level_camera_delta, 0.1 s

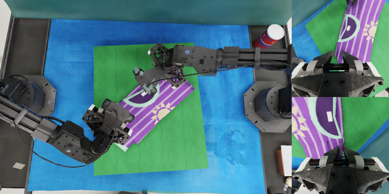R 74 693 261, -13 98 17, -59 -22 78, 12. L -86 687 106, 20 76 62, 83 21 -52, 28. Camera 816, 2 97 23, 100 -2 0

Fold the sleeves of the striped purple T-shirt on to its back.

R500500500500500500488 L501504502500500500501
